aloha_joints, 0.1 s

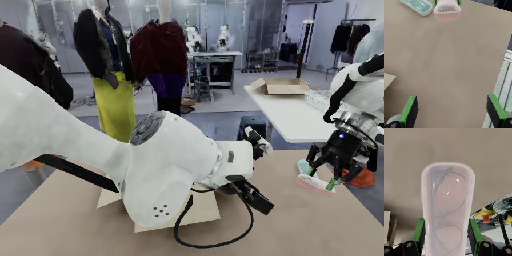R joints -10 -7 -1 -129 24 100 43, 417 -383 128, -26 46 -85, -87 -48 0, 58. L joints -46 -4 -18 -139 -9 182 10, 296 -163 187, 34 -64 -69, -89 -46 0, 83. Camera -103 -29 558, 90 4 -43, 3 -100 -3
[-0.800, -0.063, -0.314, -2.427, -0.152, 3.182, 0.168, 1.00, -0.175, -0.116, -0.019, -2.249, 0.426, 1.739, 0.745, 0.69]

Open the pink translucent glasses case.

[-0.934, 0.111, -0.142, -2.282, 0.052, 3.280, 0.012, 1.00, -0.181, -0.135, -0.029, -2.263, 0.443, 1.722, 0.755, 0.22]
